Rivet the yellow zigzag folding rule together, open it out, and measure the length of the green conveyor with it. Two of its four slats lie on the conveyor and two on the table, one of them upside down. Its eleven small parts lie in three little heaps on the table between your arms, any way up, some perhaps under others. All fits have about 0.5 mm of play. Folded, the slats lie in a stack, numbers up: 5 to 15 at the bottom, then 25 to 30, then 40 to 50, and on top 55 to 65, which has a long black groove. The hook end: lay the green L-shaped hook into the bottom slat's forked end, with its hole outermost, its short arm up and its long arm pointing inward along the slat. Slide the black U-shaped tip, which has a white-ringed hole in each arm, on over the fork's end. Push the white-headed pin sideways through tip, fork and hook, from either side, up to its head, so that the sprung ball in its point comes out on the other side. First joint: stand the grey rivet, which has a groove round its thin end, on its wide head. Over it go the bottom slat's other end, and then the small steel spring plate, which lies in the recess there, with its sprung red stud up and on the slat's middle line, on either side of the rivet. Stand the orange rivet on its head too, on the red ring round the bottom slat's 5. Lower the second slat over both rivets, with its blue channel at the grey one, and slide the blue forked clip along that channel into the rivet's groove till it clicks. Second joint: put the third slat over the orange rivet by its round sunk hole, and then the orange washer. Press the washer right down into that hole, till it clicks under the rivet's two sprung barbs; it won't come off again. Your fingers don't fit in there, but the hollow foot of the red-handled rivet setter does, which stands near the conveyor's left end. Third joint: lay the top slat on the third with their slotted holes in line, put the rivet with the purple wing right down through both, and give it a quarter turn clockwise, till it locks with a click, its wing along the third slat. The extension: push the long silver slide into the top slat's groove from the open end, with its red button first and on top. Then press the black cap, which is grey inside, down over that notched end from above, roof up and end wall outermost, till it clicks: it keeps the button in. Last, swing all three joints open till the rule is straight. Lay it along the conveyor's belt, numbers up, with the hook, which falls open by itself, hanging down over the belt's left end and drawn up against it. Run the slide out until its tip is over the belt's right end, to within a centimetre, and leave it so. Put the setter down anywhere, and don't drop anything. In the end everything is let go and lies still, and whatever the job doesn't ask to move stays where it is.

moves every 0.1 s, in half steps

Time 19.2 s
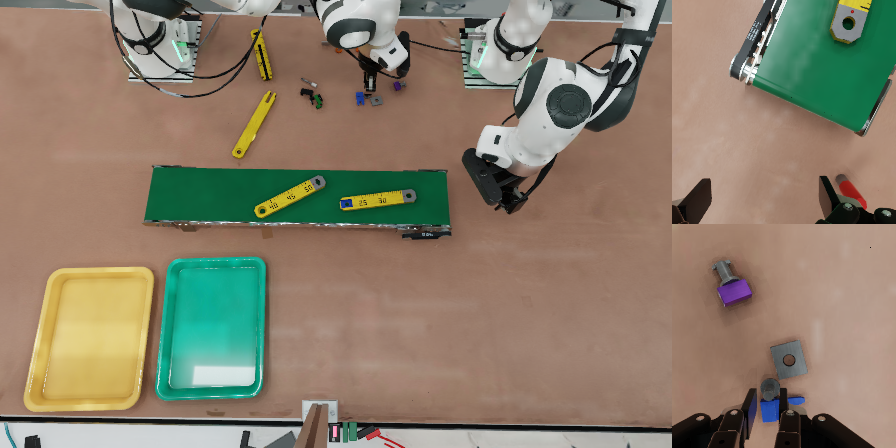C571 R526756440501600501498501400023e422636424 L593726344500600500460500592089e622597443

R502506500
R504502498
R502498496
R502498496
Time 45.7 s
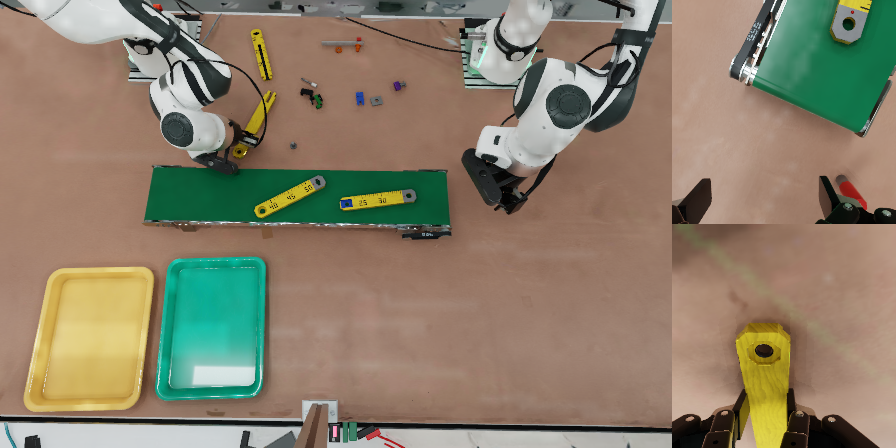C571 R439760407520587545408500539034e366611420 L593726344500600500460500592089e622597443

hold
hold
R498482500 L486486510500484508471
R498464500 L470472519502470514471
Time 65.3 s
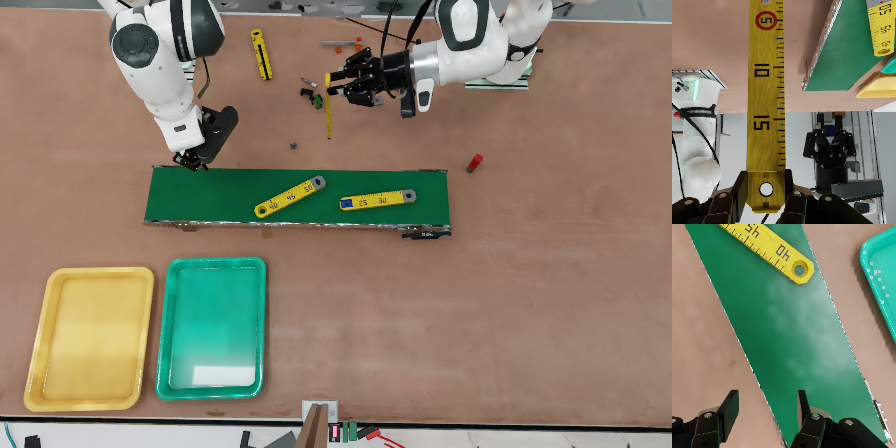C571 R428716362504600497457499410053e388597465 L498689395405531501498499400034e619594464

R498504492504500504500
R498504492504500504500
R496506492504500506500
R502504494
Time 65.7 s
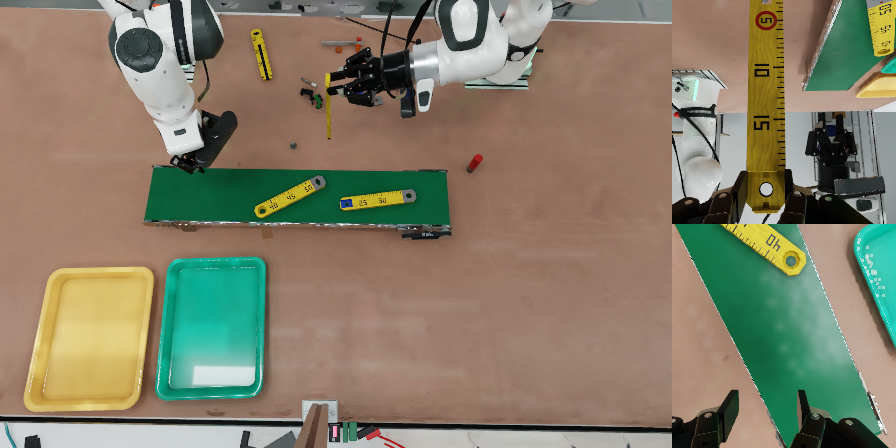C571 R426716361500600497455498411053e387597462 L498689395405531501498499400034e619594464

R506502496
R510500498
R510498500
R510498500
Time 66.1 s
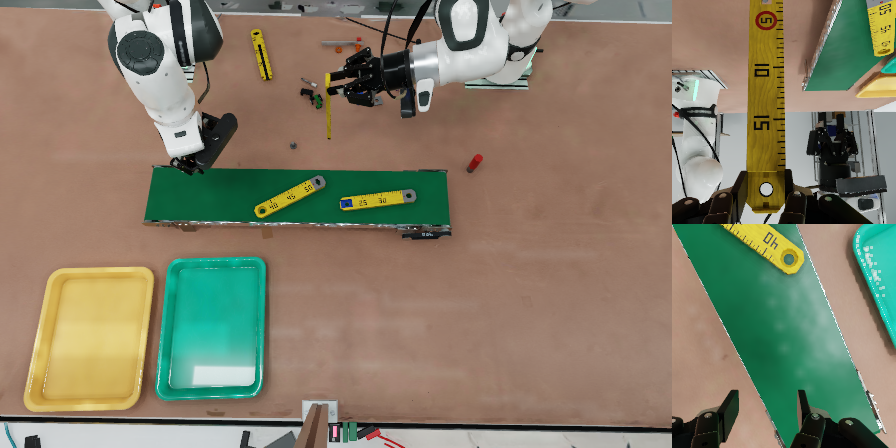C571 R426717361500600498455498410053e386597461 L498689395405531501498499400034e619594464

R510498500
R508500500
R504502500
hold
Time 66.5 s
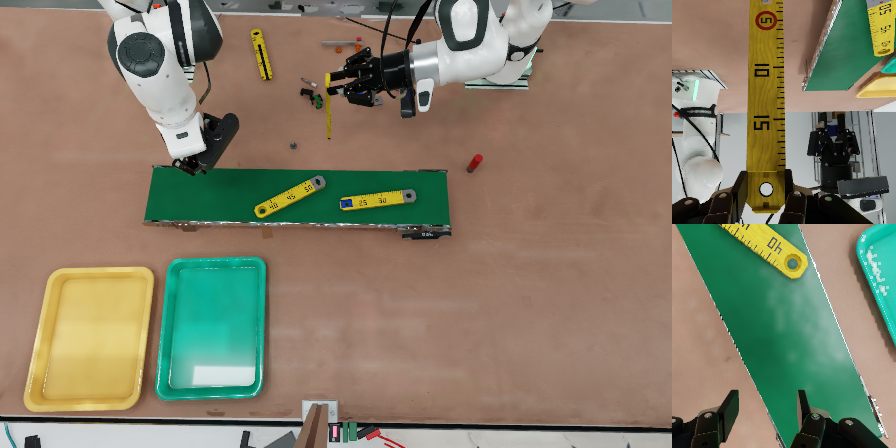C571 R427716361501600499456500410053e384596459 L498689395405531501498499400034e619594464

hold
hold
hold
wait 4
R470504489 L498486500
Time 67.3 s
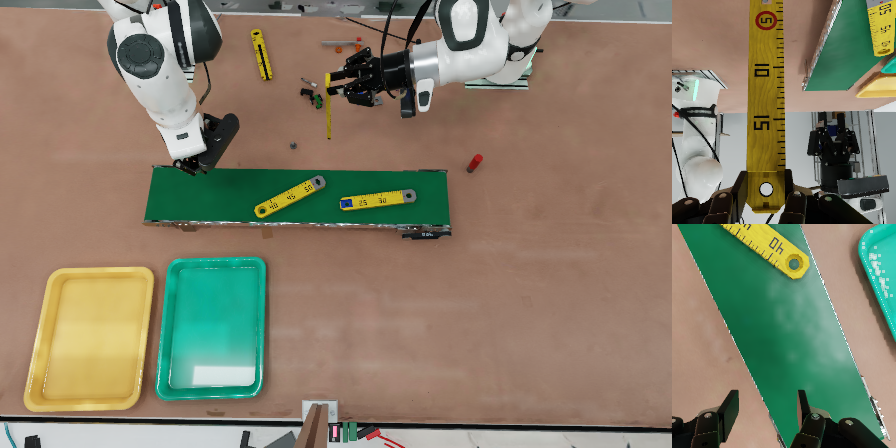C571 R427717361501600500456500410053e384596459 L498689395405531501498499400034e619594464

R442510479 L498474500
R428514473 L498466500
R413520470 L492466504500500488490
R409526472 L484472508500500476490
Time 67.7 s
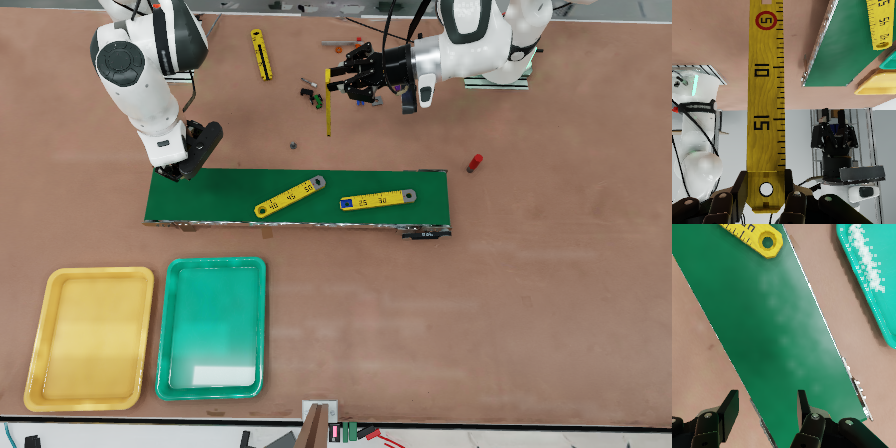C571 R417717356499600499454499411053e382596457 L498685395405532501499499400034e621594467

R420530473500494496500 L478476508497500470490
R422532473500494494500 L468480509497500466490
R421534471500494494500 L464488507497502462490
R428532473500494494500 L466496503499502464490
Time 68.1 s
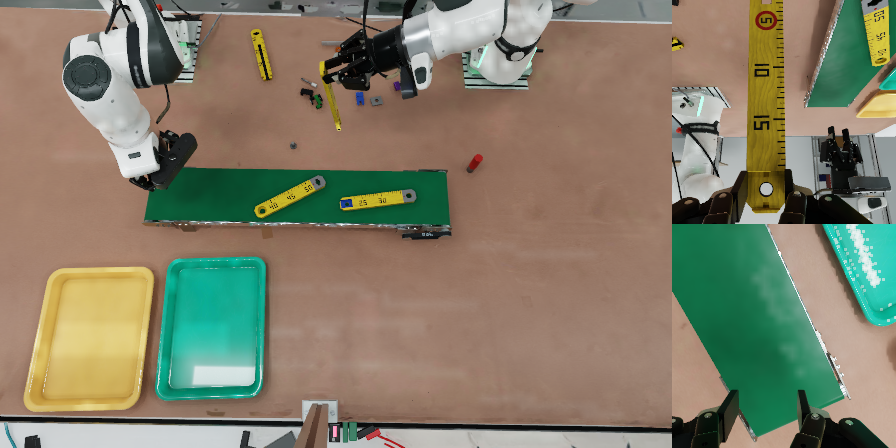C571 R403719352499600499453499412053e378596454 L496683397413549501498499400034e622594471

R430532473500494494500 L460500501499500460490
R432532475500492494500 L454504501497500454490
R446528479500492494500 L448506503497500450490
R460524483500492494500 L440506501499500450490
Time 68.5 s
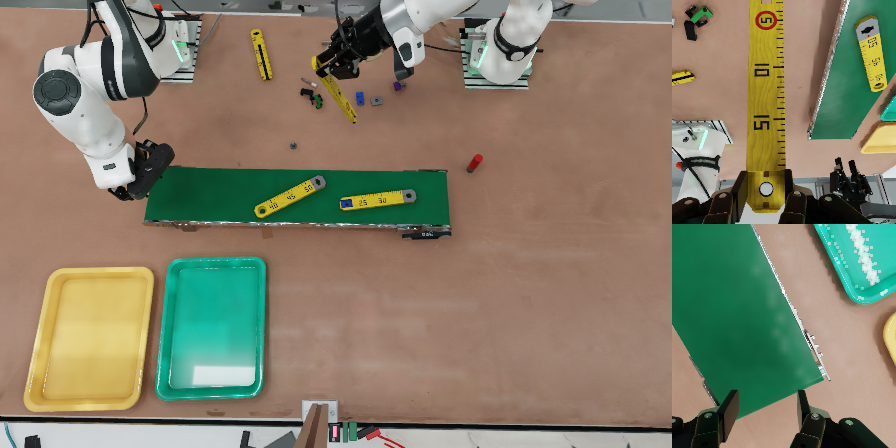C571 R392722348499600500453499412053e372597450 L493682401428570500498498400034e620594472

R482518490500492496500 L436510497499500450490
R496512494500492496500 L436516489501500450490
R504506496498492496500 L434518487503502450490
R506504496498494496500 L434516485507502450490
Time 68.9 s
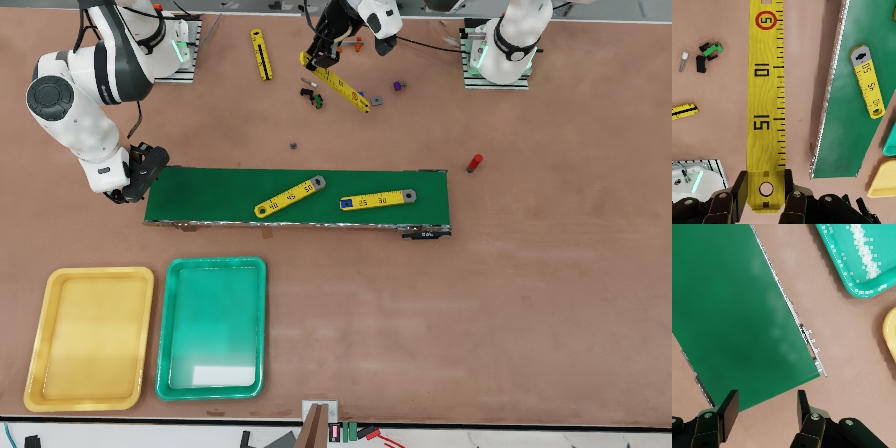C571 R390724347500600500453500412053e370597448 L488682404451587496499495400034e616594468

R506504496498494496500 L432512485509502450490
R506504496498494496500 L430510485509502450490
R506504498500494496500 L428510485509502450490
R504506500 L426514487509502452490
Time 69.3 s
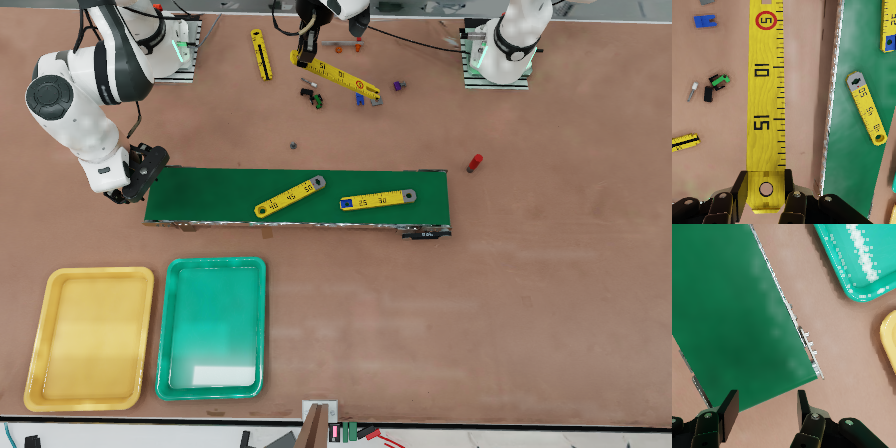C571 R390723347500600499456499410053e370597448 L484682405478597495499495400034e607597455

R504506502 L426524489511502452490
R504504502 L426536489511500452490
R504502502 L430562485509500456490e344612413
L436588481507500460490
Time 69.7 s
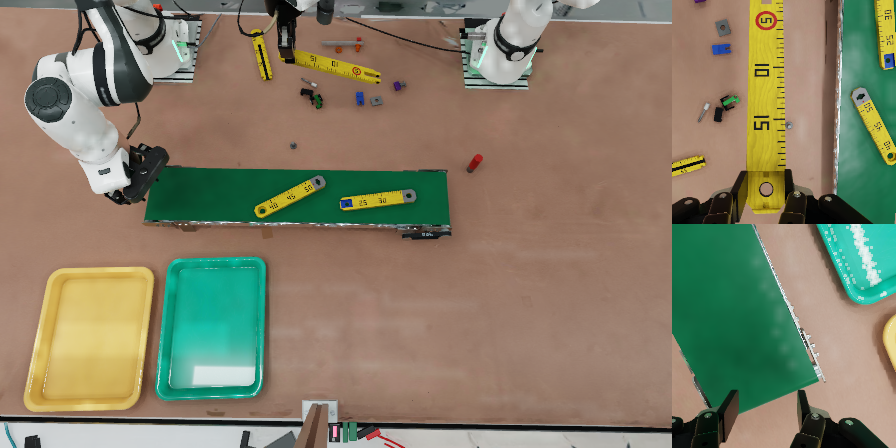C571 R391724347501600500456500410053e369597448 L477683408501600498497498400034e593606442

L448612479505500468490
L458622479502500476490
L468624477502498482490
L480600474500498486490
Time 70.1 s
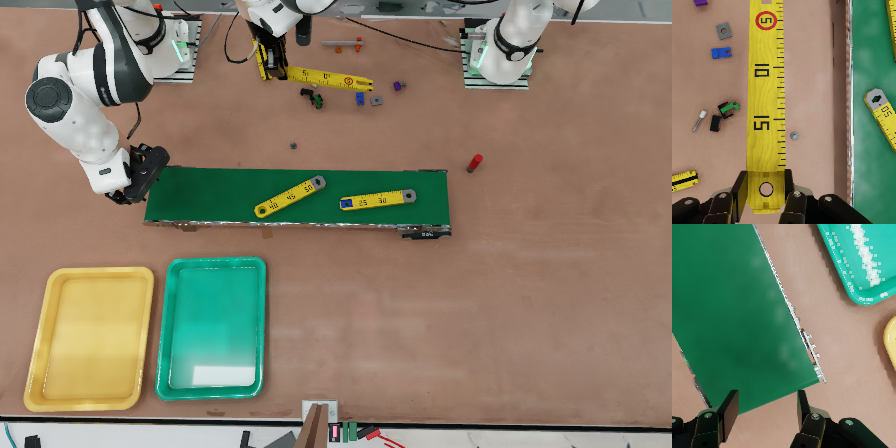C571 R391724347501600500456500410053e369597448 L473697408512599500497500400034e580616439

L482596478498500488490
L480600482498500488490
L478612484498500488490
L476602484498500490490
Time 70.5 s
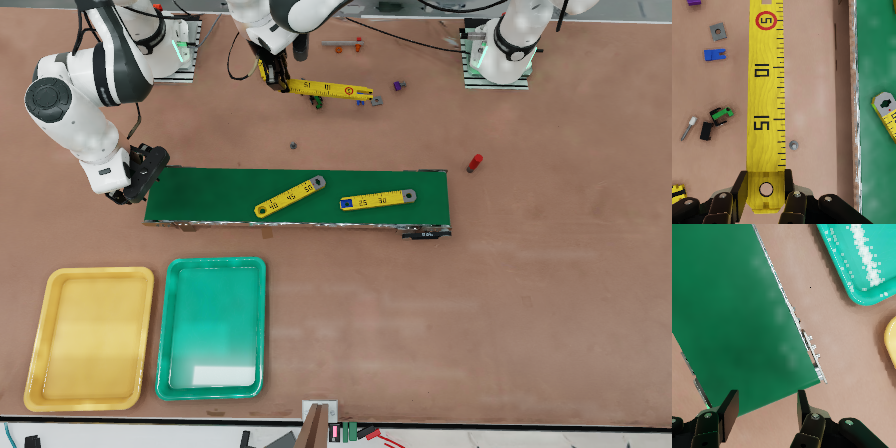C571 R391724347502600500456501410053e369597448 L473708407517599500497500400034e575620439

L474610486500500490490e436566509
L474616488500500490490e434572509
L474624490500500490490
L474608494502504492490
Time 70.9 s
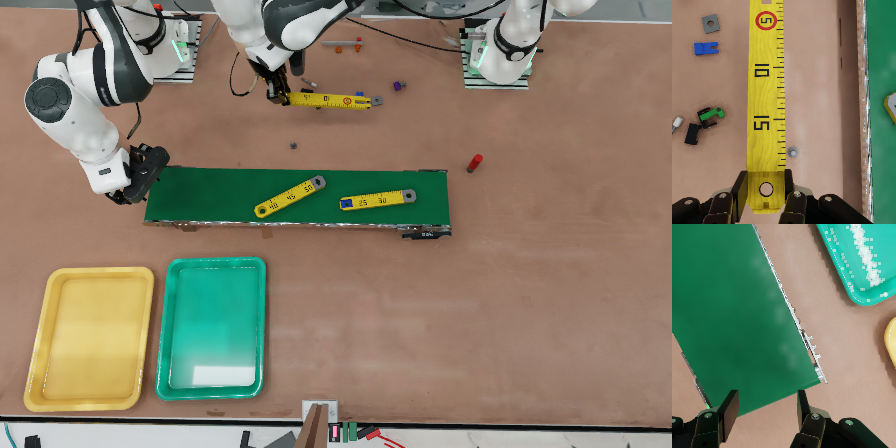C571 R391724347502600500456501410053e369597448 L472720407522598498499499400034e570626441

L474610494504504492490
L476614490504502490490e438588509
L476618488502502490490e436594513
L476610490500504490490
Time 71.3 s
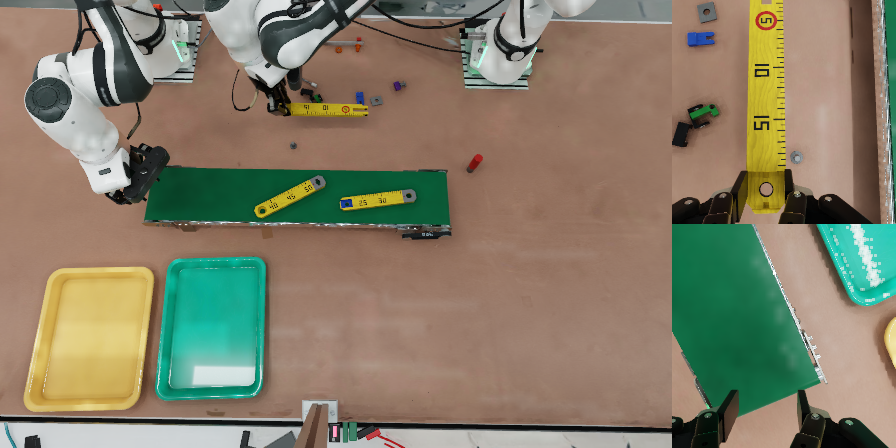C571 R391724347502600500456501410053e369597448 L472730407525597500501500400034e565631441

L476602494500508492490
L476592496502508494490
L482582492502506494490e456578513
L484574488502506494490e460574517
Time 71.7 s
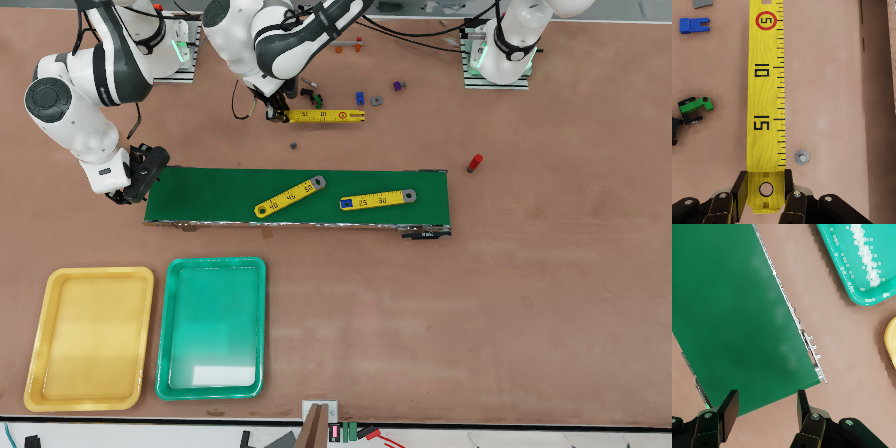C571 R391724347502600500456501410053e369597448 L470740408528596501501500400034e560639443

L486568488500508494490
L486560492500508494490
L488558496500508494490
L492556494502508494490
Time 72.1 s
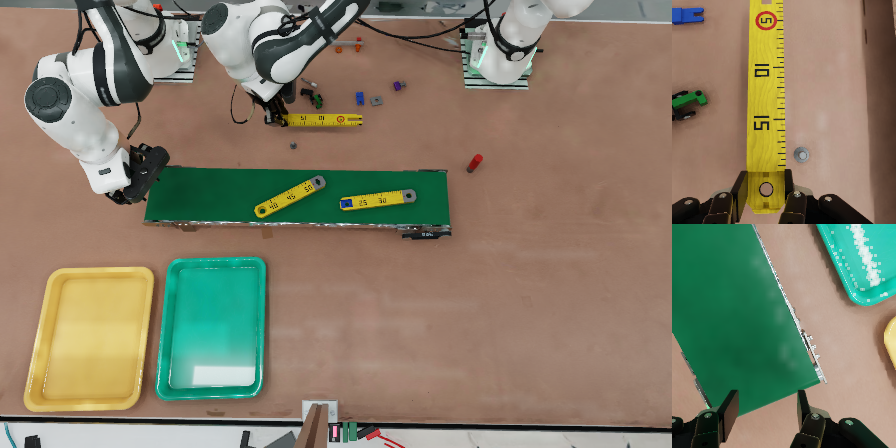C571 R391724347502600500456501410053e369597448 L469744407529596500500500400034e558643445

L496556492502506494490e472560517
L496556492502506494490e470562521
L498552492500508492490
L496546496498510492490
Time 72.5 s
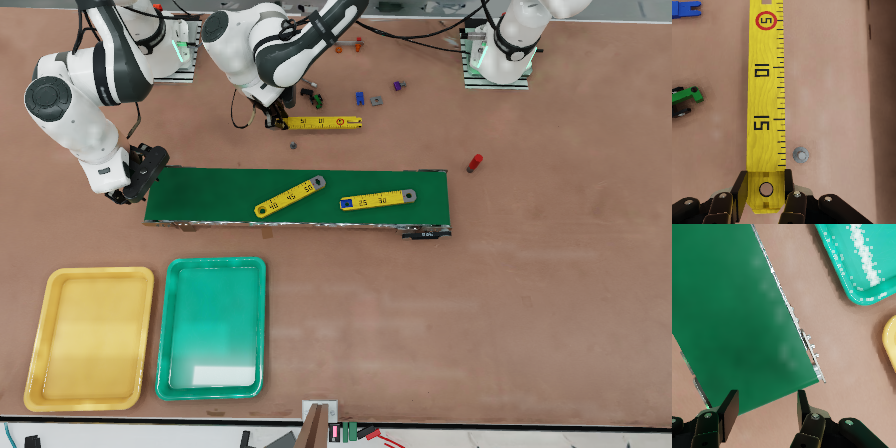C571 R391724347502600500456500410053e369597448 L469746407529596501501500400034e556645447

L496540498498510494490
L498538496500508494490
L502536494500508494490
L502536492500508494490
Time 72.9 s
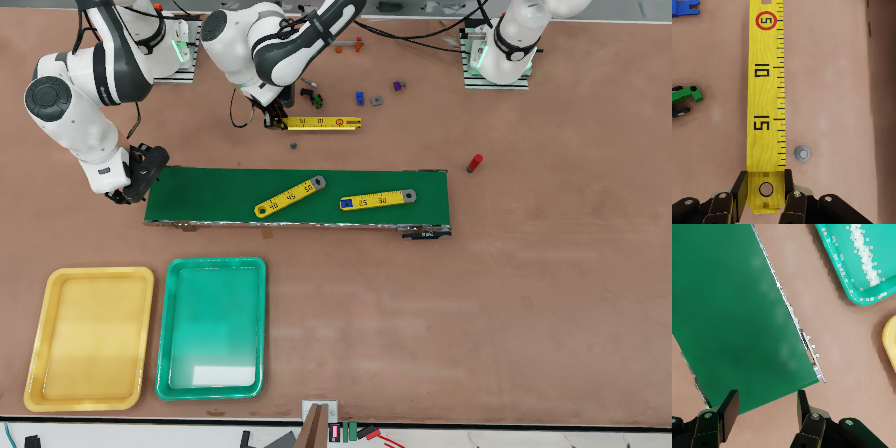C571 R391724347502600500456500410053e369597448 L468747407530596500500500400034e555647447

L500534494500506494490
L496528498500504496490
L496518500
L496508500
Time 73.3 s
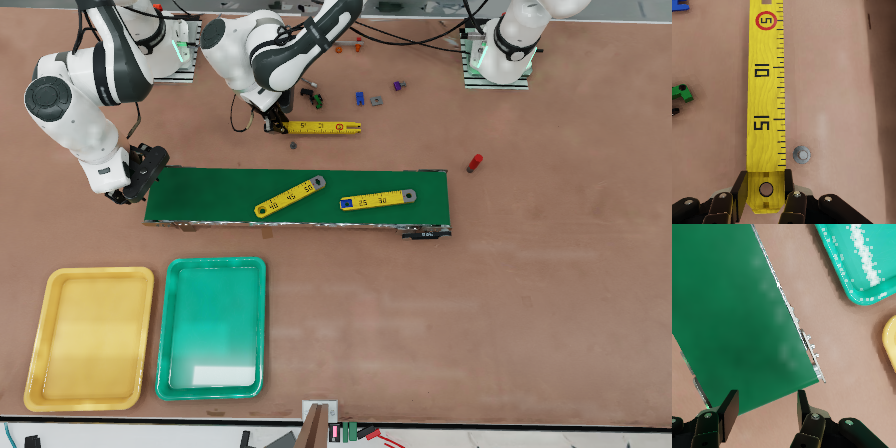C571 R391724347502600500456500410053e369597448 L468752407532595499498500400034e554651447

hold
L502492498
L504492498
L504494500
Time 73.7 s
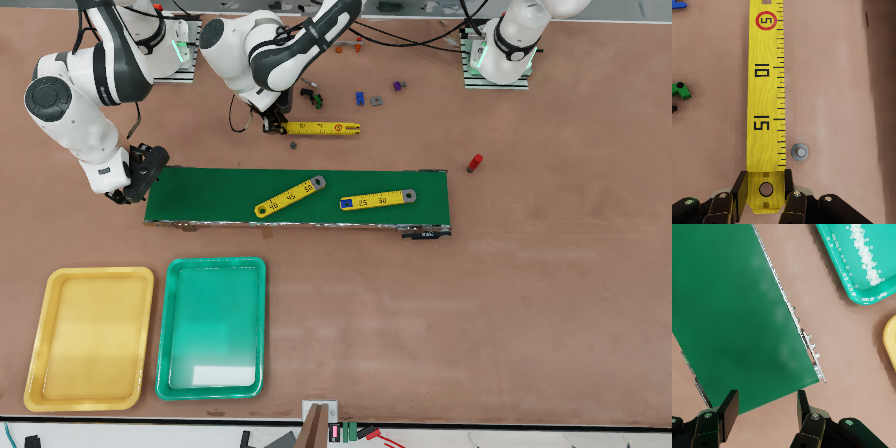C571 R391724347501600500456500410053e369597448 L468752406531595499497499400034e554652447

L504496502
L504496502
L504496502
L504496502
L504496502
L504496502
L504496502
L504498502
L504500502
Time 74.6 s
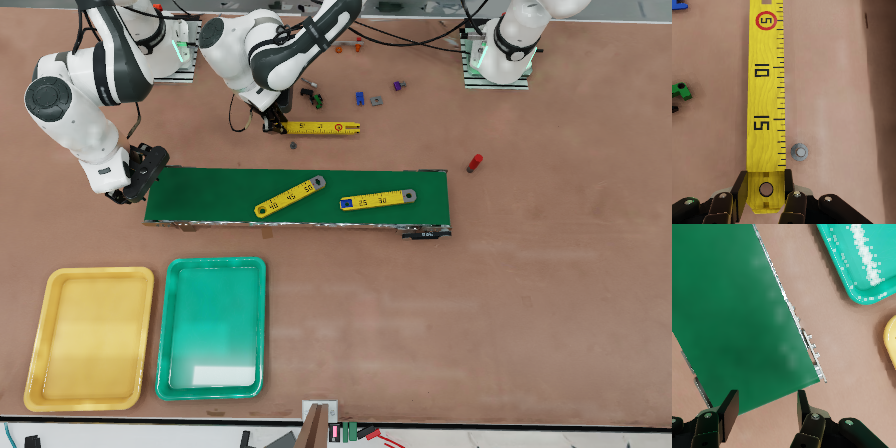C571 R391724347501600500456501410053e369597448 L468751406531595499498500400034e554652447

L504502502
L504502502
L504502502
hold
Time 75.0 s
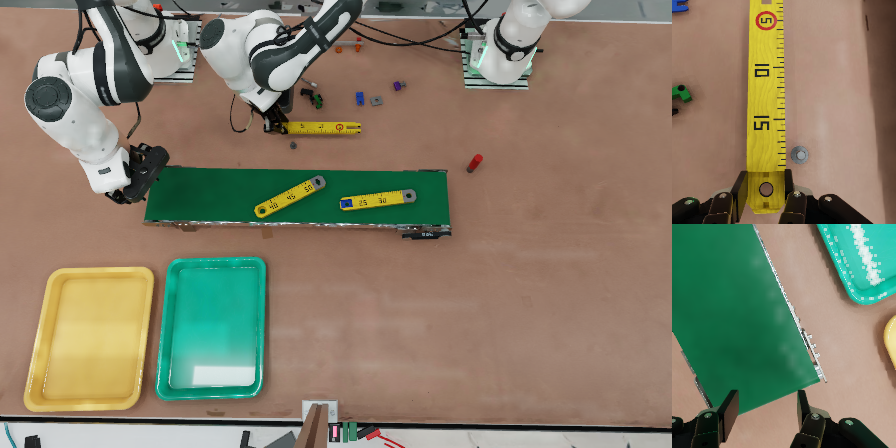C571 R391724347501600500456501410053e369597448 L468751406532595499498500400034e554651447

hold
hold
L496500502
L496502500
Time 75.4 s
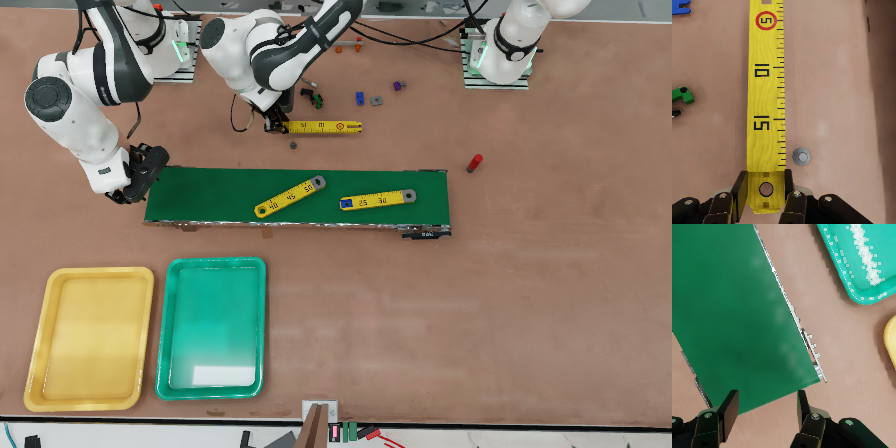C571 R391724347501600500456501410053e369597448 L469751407532595500498500400034e554651447

L496502498
L496502498
L496502498
hold
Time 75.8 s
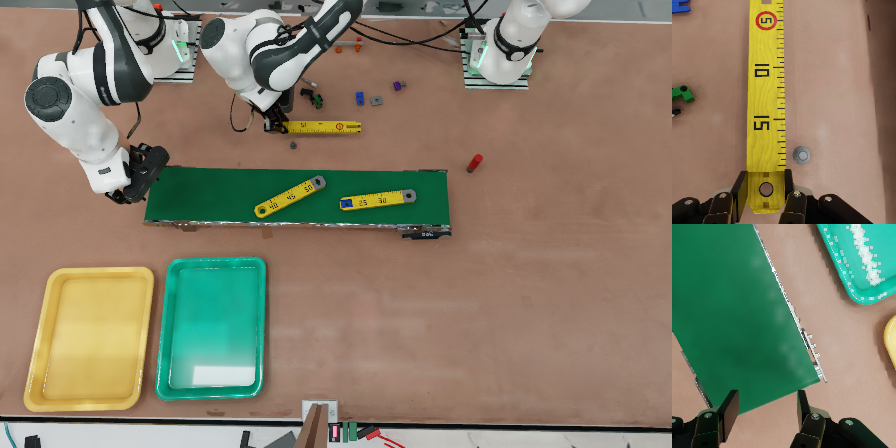C571 R391724347501600500456501410053e369597448 L468751407532595500498500400034e554651447

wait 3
L516502480
L527502463
L531502461
L535498459
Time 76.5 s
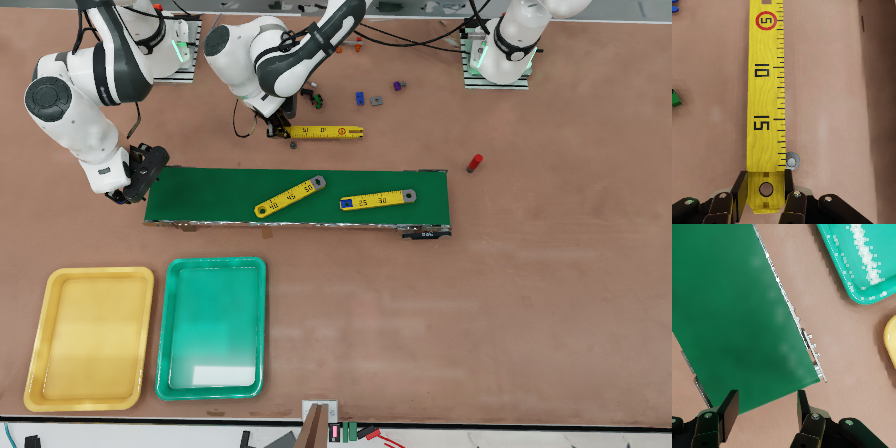C571 R391724347501600500456501410053e369597448 L471752403531595500498501400034e555650446

L533496463500502500490
L529496469e504478514
L524496478e500484520
L518502486
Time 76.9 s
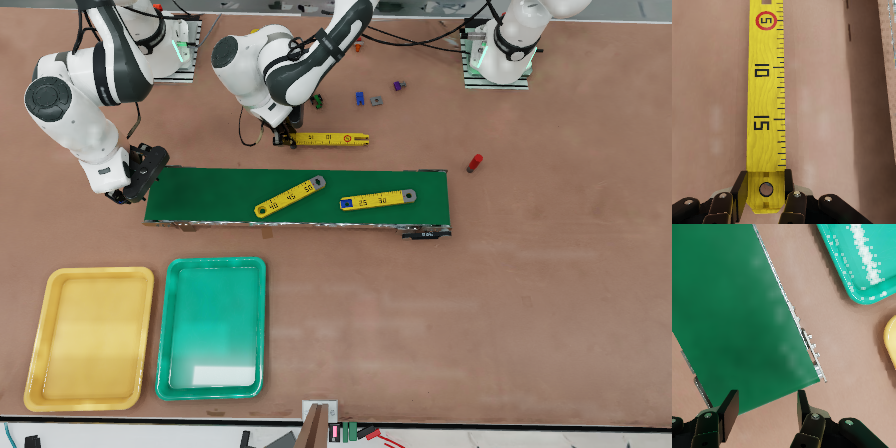C571 R391724347501600500456501410053e369597448 L474753398530595502498502400034e556647445

L510508496
L504508502
L504512502
L502512498
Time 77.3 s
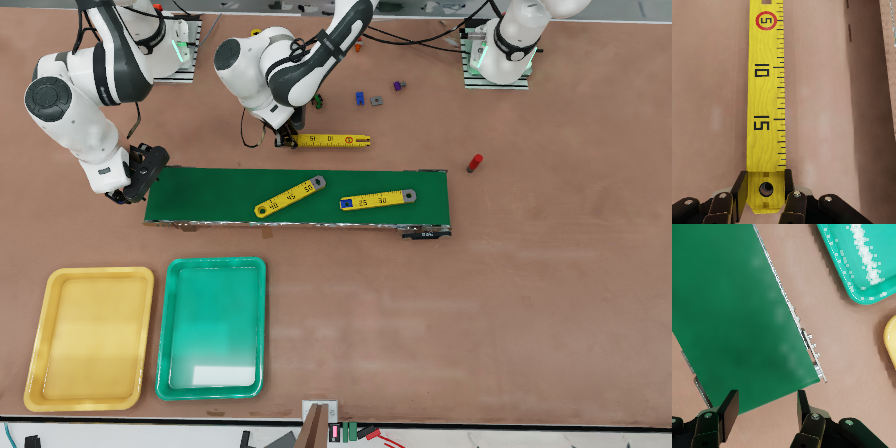C571 R391724347501600500456501410053e369597448 L475755398530595501498502400034e556647446

L502512498e490512524
L500510498e488514526
L498510494494504498490
L496512494494504498490
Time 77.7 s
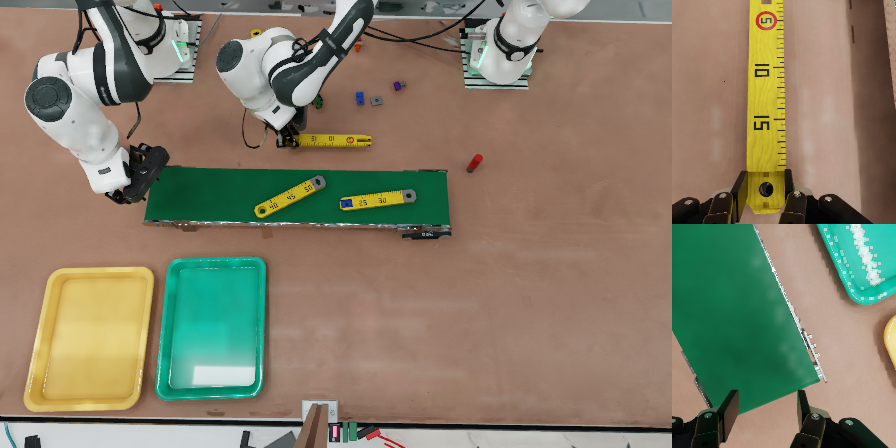C571 R391724347501600500456501410053e369597448 L476755398530595502498503400034e555647448

L494514496494504498490
L494514494
L494512492
L494510492
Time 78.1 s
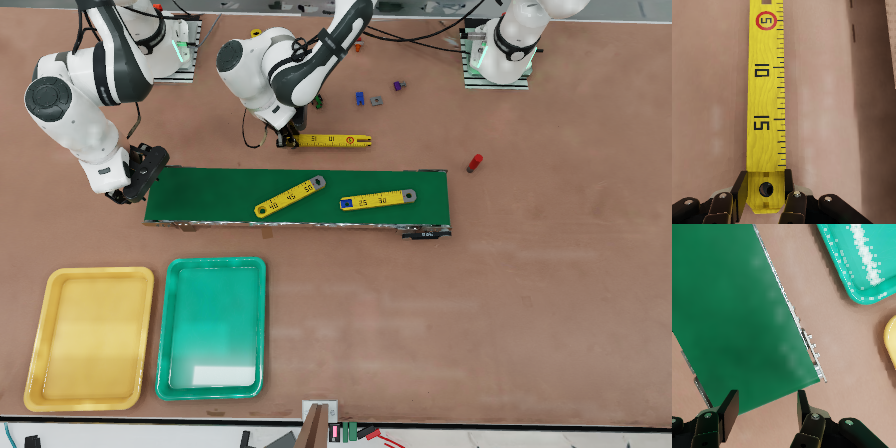C571 R391724347501600500456501410053e369597448 L476755398530595502498503400034e555647448

L494508494
L494508494
L492506498
L492504498
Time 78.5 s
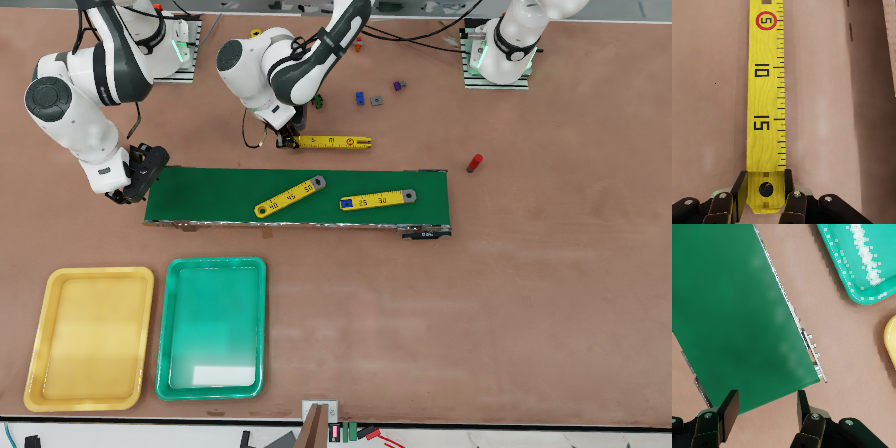C571 R391724347501600500456501410053e369597448 L476757398531595500497501400034e554648450

L494500496
L496498494
L498498496
hold
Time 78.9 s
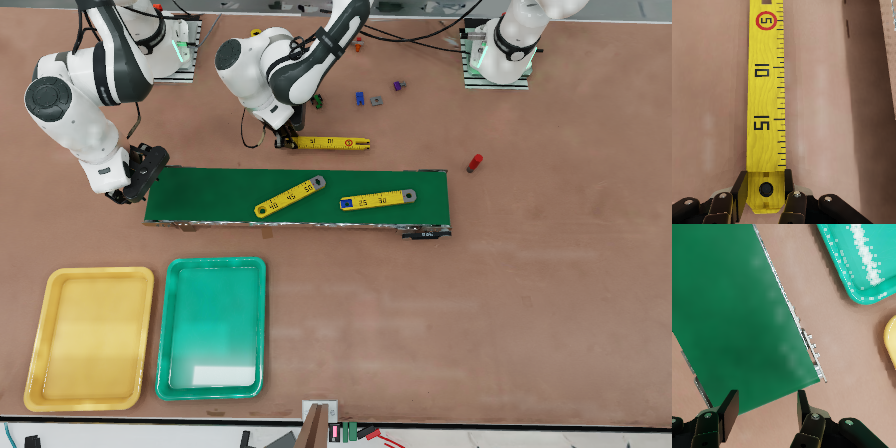C571 R391724347501600500456501410053e369597448 L475757397531595499497500400034e554649450

hold
hold
hold
hold
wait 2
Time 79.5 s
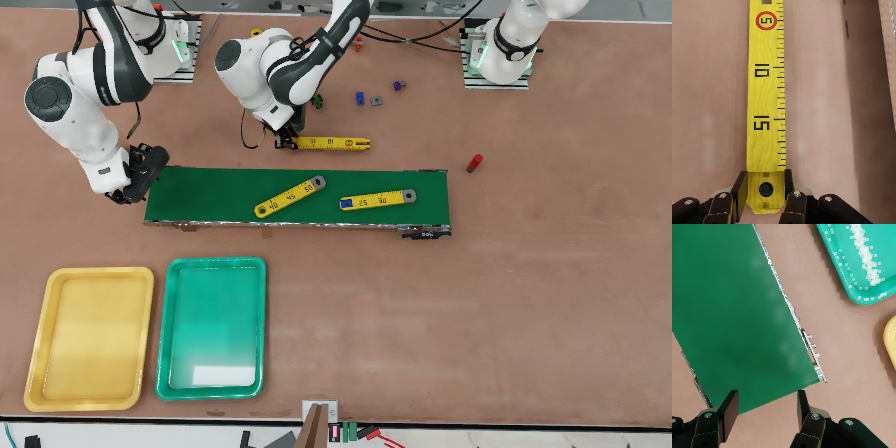C571 R391724347501600500456500410053e369597448 L475757397531595499497500400034e554649450

hold
hold
hold
L498500504
L498500504
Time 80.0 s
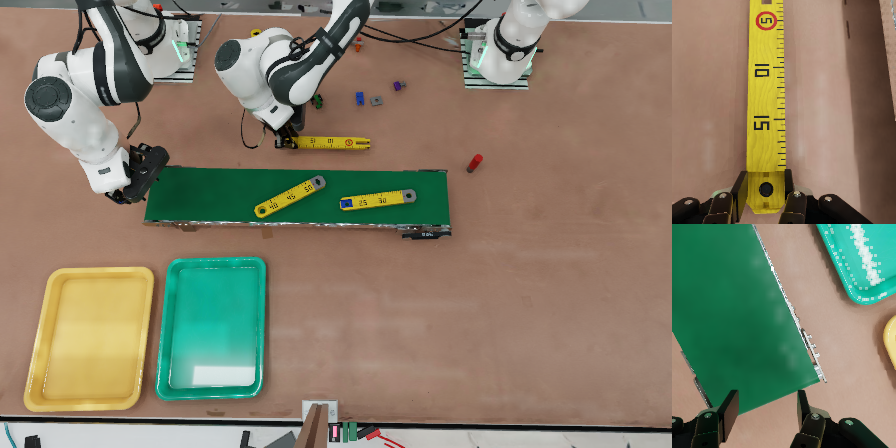C571 R391724347501600500456500410053e369597448 L475757398531595499497500400034e554649449

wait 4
L500504500
L500510500
L500510500
L500508500
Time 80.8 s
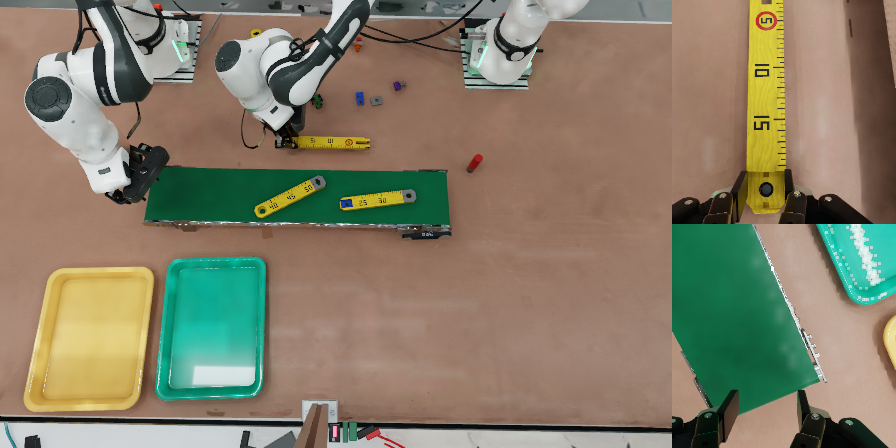C571 R391724347501600500456500410053e369597448 L475757398531595500497501400034e554650449

L500506498
hold
hold
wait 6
L498506498
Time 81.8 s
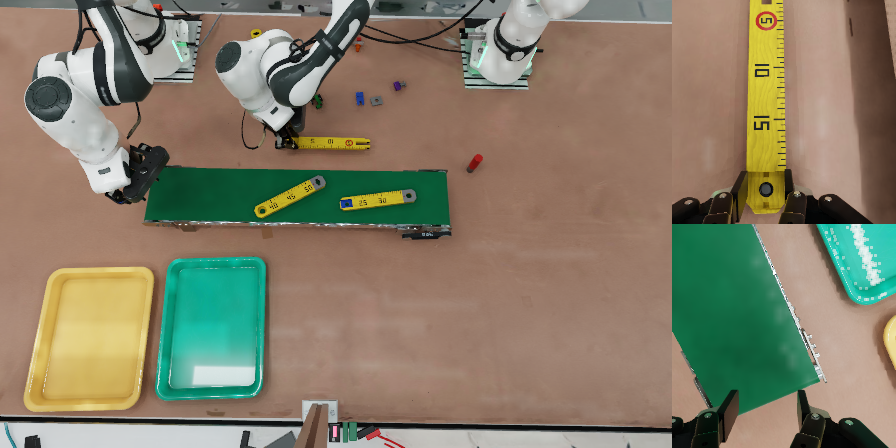C571 R391724347501600500456500410053e369597448 L475758398531595500497501400034e554650449

L498510498
L500516498
L500518498
L500516500
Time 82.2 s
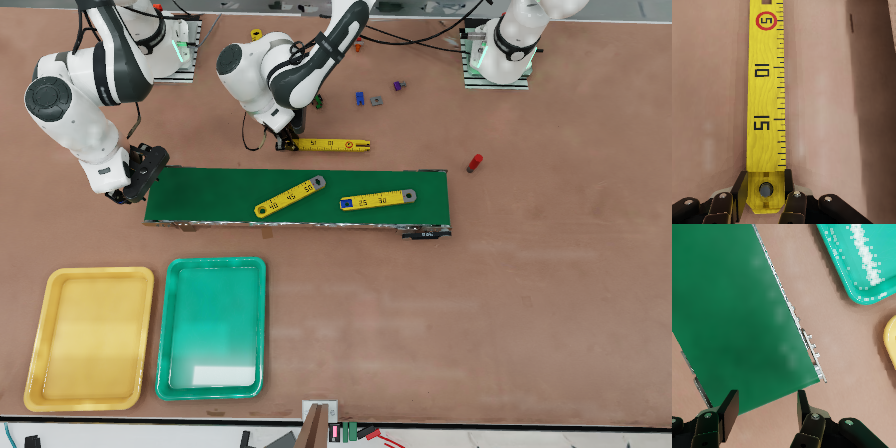C571 R391724347501600500456500410053e369597448 L475760397531595499497500400034e554651449

L498514500
L498510500e494512510
L498506500e494510512
L498506500
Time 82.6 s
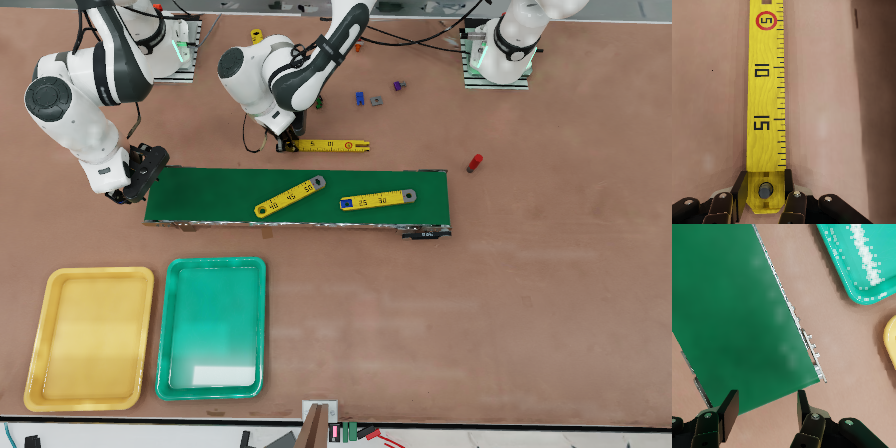C571 R391724347501600500456500410053e369597448 L475761397530595501498501400034e553652449

L500506500
L500506502
L500506502
L500506502
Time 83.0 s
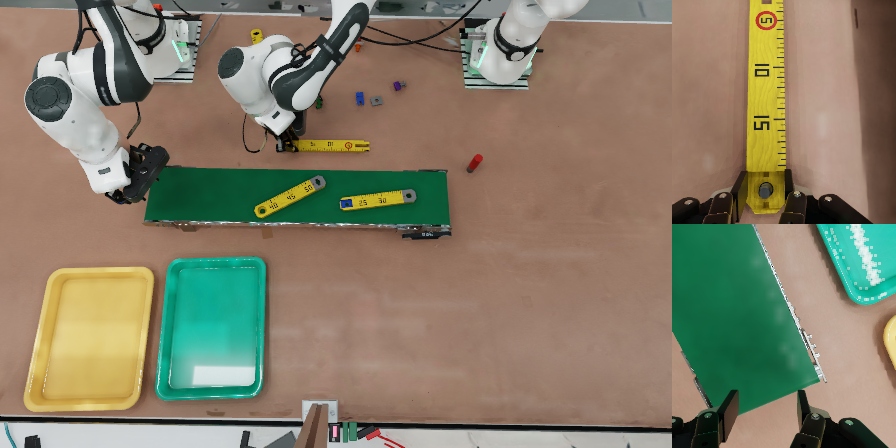C571 R391724347501600500456500410053e369597448 L475761397530595500498501400034e553652450

L500504502
L500504502
L500504502
L502504502
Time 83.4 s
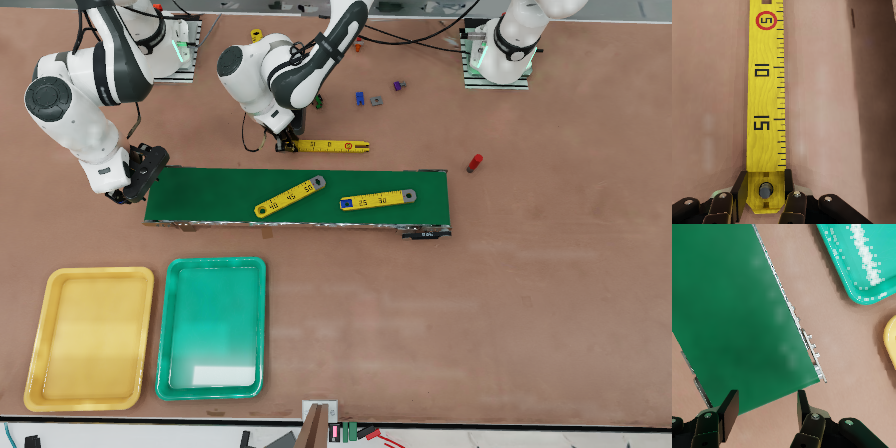C571 R391724347501600500456500410053e369597448 L475761397531595499497500400034e553653451

L502504502
L502504502
hold
L502500502
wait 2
L502500502502498500514
L502500502502498500513
L502500502502500500513
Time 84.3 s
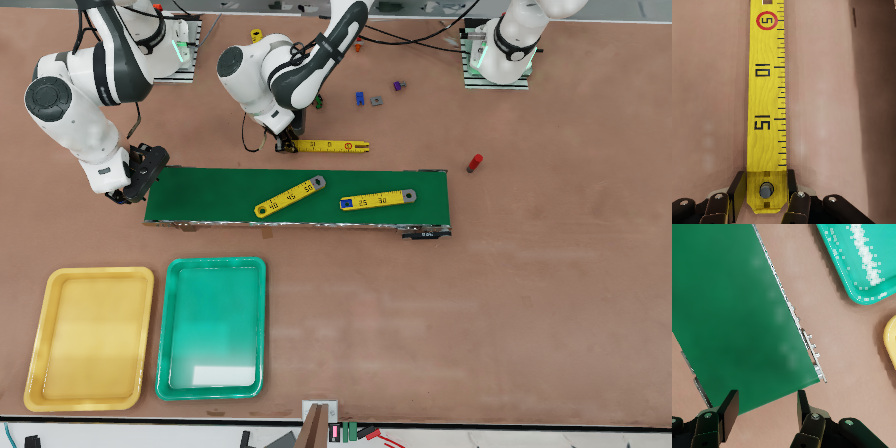C571 R391724347501600500456500410053e369597448 L475761398531595500497500400043e553653451

L502500500500500500508
L502496498
L500492498
L500494498
L502494498
L502494498
L502494498
L502494498
L502494500
L502496500
L502496500
L502496500
L502496500
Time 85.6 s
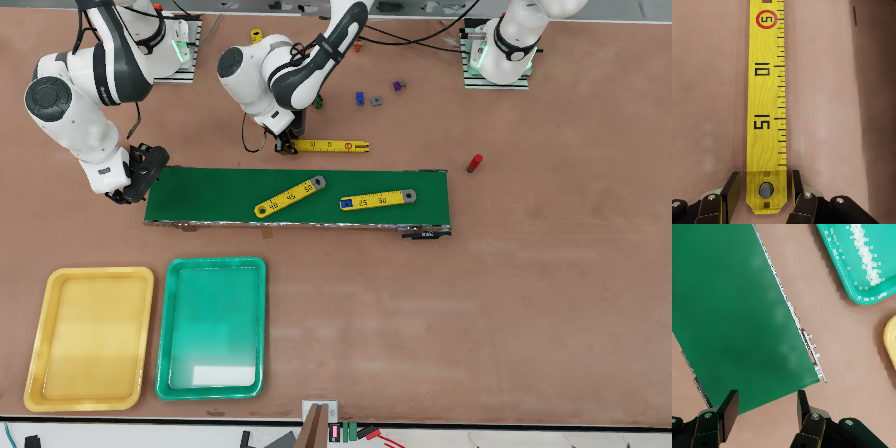C571 R391724347501600500456500410053e369597448 L475761397531595500497500400047e553653451

L504498500
L504500502
L504500502
L506502502
L506502502
L504500502
L504500502
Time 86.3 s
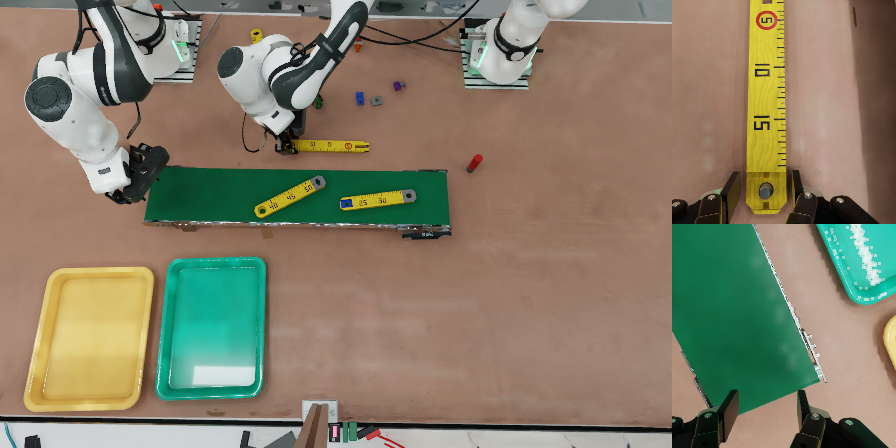C571 R391724347501600500456500410053e369597448 L475761397531595500497500400047e553653451

hold
hold
hold
hold
